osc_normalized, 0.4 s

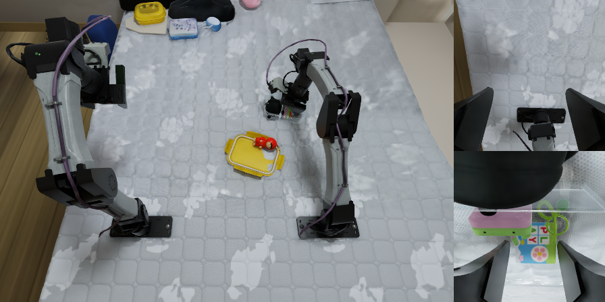R 482 -262 35, 2 16 -99, 98 -21 -2, 57. L 279 363 313, 46 2 -89, 2 -100 -1, 87. Camera -169 36 889, 46 -1 -89, 0 -100 1

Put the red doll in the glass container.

[-0.048, 0.066, 0.390, 0.030, -0.107, 0.011, -0.29, 0.000, 0.000, 0.000, 0.000, 0.000, 0.000, -1.00]
